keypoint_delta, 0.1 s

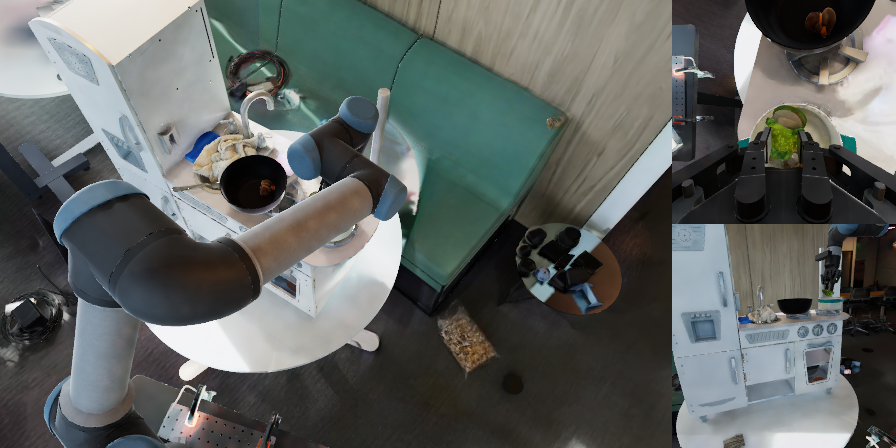R -28 951 652, -26 96 -2, 32 11 94, 26. Camera 1535, 0 85 52, 100 0 0

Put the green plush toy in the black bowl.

R487500506503502507504501497
